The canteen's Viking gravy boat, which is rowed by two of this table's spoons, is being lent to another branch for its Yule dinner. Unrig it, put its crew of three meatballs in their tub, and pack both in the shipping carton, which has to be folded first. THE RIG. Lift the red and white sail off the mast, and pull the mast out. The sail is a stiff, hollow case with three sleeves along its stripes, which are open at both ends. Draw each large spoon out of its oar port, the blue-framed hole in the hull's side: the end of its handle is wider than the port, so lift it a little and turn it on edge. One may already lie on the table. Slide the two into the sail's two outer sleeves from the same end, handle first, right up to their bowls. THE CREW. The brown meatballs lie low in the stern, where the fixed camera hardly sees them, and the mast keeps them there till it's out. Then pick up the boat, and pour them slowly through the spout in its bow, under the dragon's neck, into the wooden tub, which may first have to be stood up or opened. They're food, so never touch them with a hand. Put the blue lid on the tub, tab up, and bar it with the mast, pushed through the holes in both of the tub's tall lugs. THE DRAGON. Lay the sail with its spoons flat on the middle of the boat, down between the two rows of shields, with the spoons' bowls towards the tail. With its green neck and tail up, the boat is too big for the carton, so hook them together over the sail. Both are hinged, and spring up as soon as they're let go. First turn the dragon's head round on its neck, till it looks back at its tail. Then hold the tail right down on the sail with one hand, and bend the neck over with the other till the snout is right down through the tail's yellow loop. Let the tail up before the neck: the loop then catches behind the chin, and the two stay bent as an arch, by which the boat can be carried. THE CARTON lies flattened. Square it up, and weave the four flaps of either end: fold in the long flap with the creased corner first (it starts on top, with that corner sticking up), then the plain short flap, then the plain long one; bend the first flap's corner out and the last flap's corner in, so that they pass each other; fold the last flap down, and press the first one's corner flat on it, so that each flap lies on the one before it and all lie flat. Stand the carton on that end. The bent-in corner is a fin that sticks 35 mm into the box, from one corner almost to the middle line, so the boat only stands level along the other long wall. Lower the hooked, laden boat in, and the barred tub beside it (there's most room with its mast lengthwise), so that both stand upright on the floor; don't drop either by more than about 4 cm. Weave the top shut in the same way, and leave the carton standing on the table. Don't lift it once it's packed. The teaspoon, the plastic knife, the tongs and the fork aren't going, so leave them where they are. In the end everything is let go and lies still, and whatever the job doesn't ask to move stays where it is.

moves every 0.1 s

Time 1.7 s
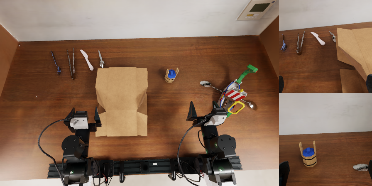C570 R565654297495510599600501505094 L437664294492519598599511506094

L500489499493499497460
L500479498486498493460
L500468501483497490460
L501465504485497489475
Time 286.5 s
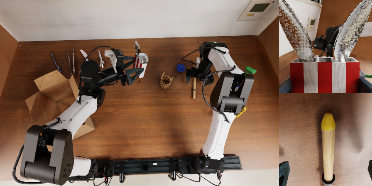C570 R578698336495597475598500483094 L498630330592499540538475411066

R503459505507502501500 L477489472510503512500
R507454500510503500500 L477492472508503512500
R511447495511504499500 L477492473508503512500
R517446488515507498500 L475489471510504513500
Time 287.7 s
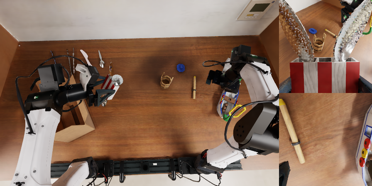C570 R595675321501600508592503461094 L470631307584539538548480415066

R531481478511508495500 L478481485516506512500
R533487479509505496500 L478484484513505513500
R534493480507503497500 L478487486512505512500
R523493486505501497500 L485490493512505509500
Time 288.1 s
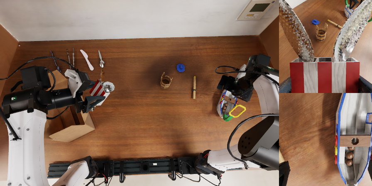C570 R607674314506599515588502452094 L462628300579548539549489414066

R517493490504498498500 L493492499511505505500
R515493493504497498500 L499493501508504502500
R515494494504497499500 L501492501506503499500
R513494495504498499500 L502492501504503498500
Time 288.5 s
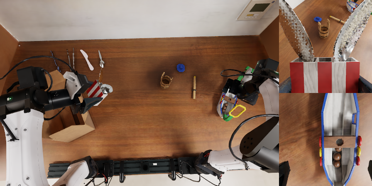C570 R613675311507599515588501452094 L461629300577550540547497412066

R509494497504497500500 L502491501504502497500
R507495497504497500500 L502491501503502497500
R506495498504498500500 L502491501503502497500
R505496498503498500500 L502491501503502497500
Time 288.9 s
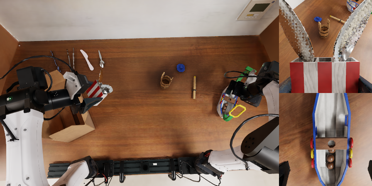C570 R616676309507598516588501453094 L460629300577550540547497412066

R505495498503498500500 L502491502503502497500
R505496498503498500500 L503491502503502497500
R503496500503498500500 L503491502503502497500
R501496501503498500500 L503491501503502496500
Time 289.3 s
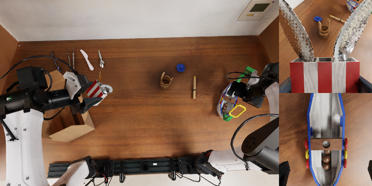C570 R618676308507598516588501453094 L460629300577550540547497412066

R499496501503498500500 L503491501503502496500
R499496501 L503491501503502496500
R498495501 L503491501503502496500
R499495501 L503491501503502496500
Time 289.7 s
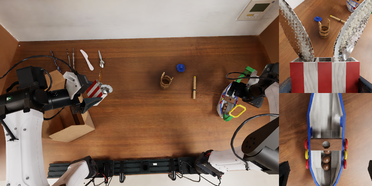C570 R618676308507598516589501454094 L460628300577550540547498412066

R499495501 L503491501503502496500
R499495501 L503493501502501497500
R498495501 L502496500
R498495501 L501497500
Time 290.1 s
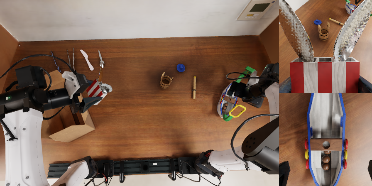C570 R618676308507598517589501454094 L461627301578548540546498411066

R499494501 L501497500
R499493502 L501497500
R499493502 L501497500
R500493502 L501497500
R500493502 L501498500
R500493502
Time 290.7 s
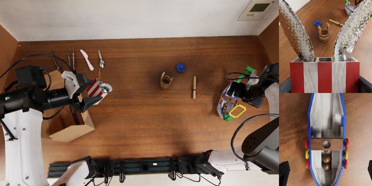C570 R618677308507598517589502454094 L461627301579547540546498411066

R499493502
R500493502
R501508504502501500500
R502520506502502500500
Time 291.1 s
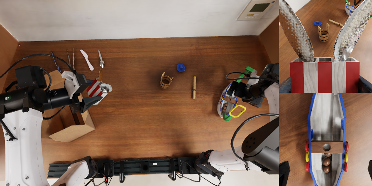C570 R619677310508598519589502454094 L461626301579547540546498411066

R501526504
R499530502499503502500
R499528502499503502500
R498524501498503502500
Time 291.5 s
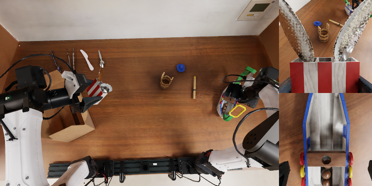C570 R620685311509598520588502453094 L461626301579547540546498411066

R498519500498502502500
R498516500
R499514500
R498514500
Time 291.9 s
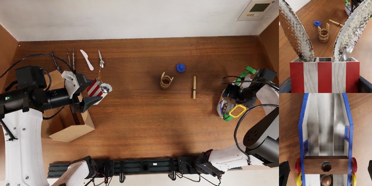C570 R620689312509598520588502453094 L461626301579547540546498411066

R498514500
R498515500
R498514500
R498512500
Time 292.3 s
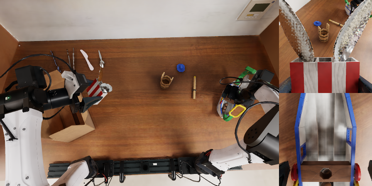C570 R620692312508598520588502453094 L461626301579547540546498411066

R498509499
R498506499
R498505499
R497505499
R497505499
R498505499
R498505499
R498505499
R498505499
R498505499
R498505500
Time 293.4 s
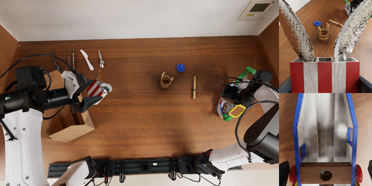C570 R620693312508598519588502452094 L461626301579547540546498411066

R498504500
R499503499
R499502500
R499502500
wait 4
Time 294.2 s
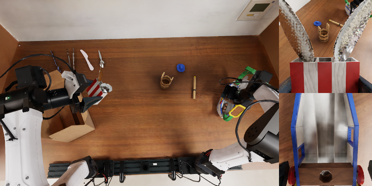C570 R620694312508598519587502451094 L461626301579547540546498411066

hold
hold
R499500500500500500460
R499500500500500500460
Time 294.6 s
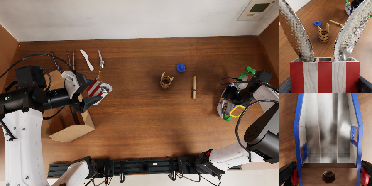C570 R620694312507598519587503451076 L461626301579547540546498411066

R500500500500500500460
R500500500500500500460
R500500500500500500460
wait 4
R501485500503500498490
R500471500506500496490
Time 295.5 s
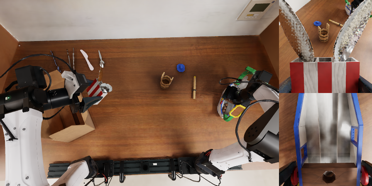C570 R619694312507598519587503451076 L461626301579547540546498411066

R489460499509500494490
R478448501512501493490
R468450505512501493490
R463459506510501494490
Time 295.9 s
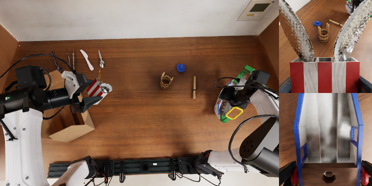C570 R611686310510596525588503452076 L461626301579547540546498411066

R461471502506502496490
R461477499504504497490
R463476500505504497490
R464474501507505496490
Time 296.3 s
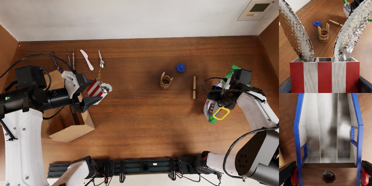C570 R595684309509597523588503453076 L461626301579547540546498411066

R464474501507505496490
R464475500507506496490
R464476500506506497490
R464476500507506497490
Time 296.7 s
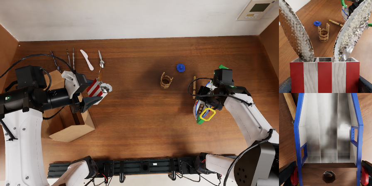C570 R580682308510597523588502453076 L461626301579547540546498411066

R464476501507506497490
R465476501508507497490
R465476502507507497490
R465474504508507497490
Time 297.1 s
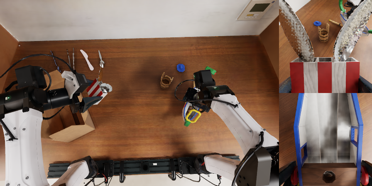C570 R566682305512597520588499453076 L461626301579547540546498411066

R464472507509507498490
R463470512511507498490
R462471514511507499490
R462474512510507499490
